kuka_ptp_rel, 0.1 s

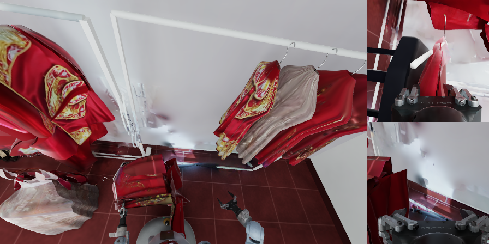R joints -126 51 110 123 50 -35 -52, 303 -437 739, 75 33 -57, 41 -91 1, 104. L joints 111 -61 -33 -107 -126 -7 30, 322 366 483, 98 9 -15, 14 10 99, 44. Camera 208 13 1922, 55 -13 -83, -7 -99 11

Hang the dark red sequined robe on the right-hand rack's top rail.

L: PTP_REL {A1 0.54, A2 0.20, A3 -0.10, A4 -1.36, A5 0.87, A6 -1.26, A7 -0.70}
L: GRIP(0.0)
